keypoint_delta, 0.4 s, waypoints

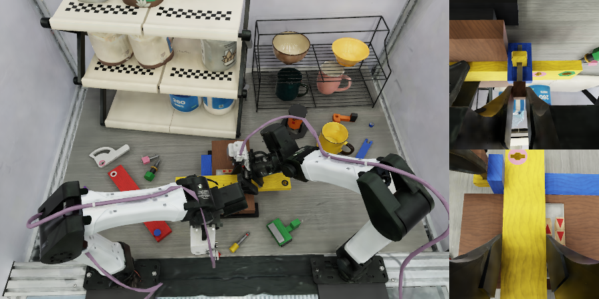R 17 862 428, -86 50 -3, -4 0 100, 50. L -61 828 368, -3 93 37, -100 -1 -4, 14. Camera 953, -1 85 53, 100 1 0

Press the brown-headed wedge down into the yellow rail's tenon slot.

R504508496502506540506508457 L498515491506500499479501497
